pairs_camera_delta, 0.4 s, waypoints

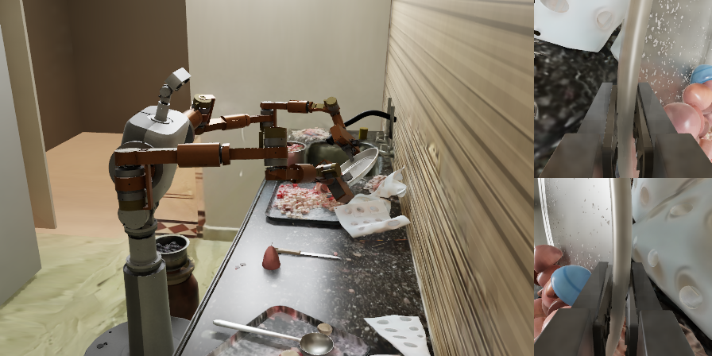R 300 28 1961, 50 14 85, 44 80 -40, 5. L 364 -80 2204, 18 78 -60, -62 -39 -69, 5. Camera 817, 0 -94 -34

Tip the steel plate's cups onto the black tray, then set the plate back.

R: position x=+1 y=-11 z=-3 rotation rx=-1.0 ry=+2.4 rz=-6.3 grip=-5 | L: position x=-1 y=-13 z=-3 rotation rx=-1.3 ry=+2.2 rz=-6.3 grip=-5
